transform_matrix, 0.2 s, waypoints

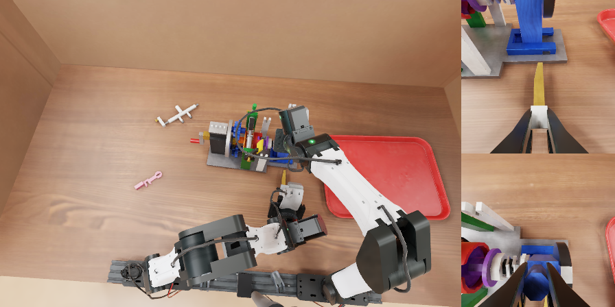R 417 -105 143, 56 -1 -83, -5 -100 -1, 18. L 273 -114 39, 86 -4 -51, -5 -100 -1, 14. Camera 36 57 868, 40 1 -92, 7 -100 2
right matrix: 0.825 -0.045 0.563 0.417 -0.045 -0.999 -0.014 -0.105 0.563 -0.014 -0.826 0.143; gripper: 0.018
left matrix: 0.508 -0.051 0.860 0.273 -0.036 -0.999 -0.038 -0.114 0.861 -0.012 -0.509 0.039; gripper: 0.014

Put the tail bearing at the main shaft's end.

right matrix: 0.820 -0.026 0.572 0.423 -0.024 -1.000 -0.012 -0.096 0.573 -0.004 -0.820 0.145; gripper: 0.004
left matrix: 0.508 -0.053 0.860 0.284 -0.029 -0.999 -0.044 -0.122 0.861 -0.002 -0.509 0.038; gripper: 0.000
